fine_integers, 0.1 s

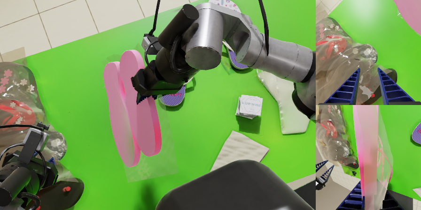R 374 -31 240, 4 52 -85, -19 -83 -52, 15. L 358 244 192, 40 -26 -88, -71 -69 -12, 39. Camera 149 29 1171, 21 -10 -97, -42 -91 0
37394,-3145,23987,-25791,2645,210,1476,35812,24416,19207,27208,-11958,7379,3926

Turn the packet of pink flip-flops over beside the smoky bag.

37840,-2953,24415,-25844,2653,293,0,36241,25207,19506,27338,-11772,7398,4000
